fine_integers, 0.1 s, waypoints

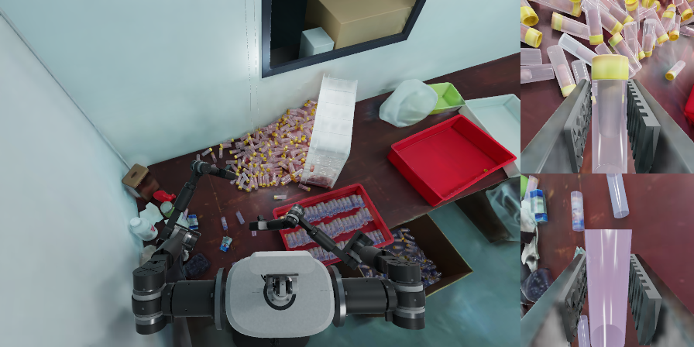R 376 89 120, 21 60 -77, 19 -80 -57, 26. L 678 197 128, 20 -62 -76, -51 -73 45, 21. Camera -93 48 1462, 51 0 -86, -2 -100 -1
37641,8910,12008,-24807,-1572,-3505,2568,67842,19673,12752,24287,-5890,4887,2105

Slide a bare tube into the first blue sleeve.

40608,9715,12161,-23902,79,-3604,2090,65923,17022,13234,23395,-5789,4631,1744
